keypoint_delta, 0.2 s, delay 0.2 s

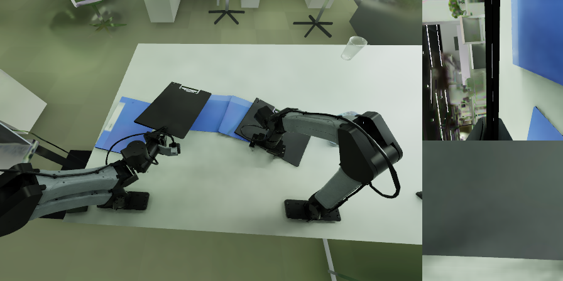R 227 713 310, -3 100 -7, 91 0 -41, 98. L -202 592 363, 31 19 93, -7 98 -18, 6. Camera 727, -2 89 47, 100 2 0

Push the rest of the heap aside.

R508500509497500502504500497 L500500500500494501499506499
